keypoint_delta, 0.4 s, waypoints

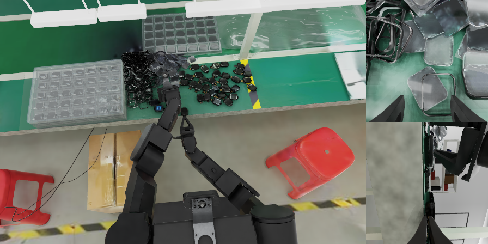R -10 1162 497, -17 0 99, 1 -100 0, 2. L -105 1141 640, -22 79 58, 96 8 27, 45. Camera 1165, -1 92 38, 100 2 0

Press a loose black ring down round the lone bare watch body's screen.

R500500500500495500500504500 L508495502509499502500501501
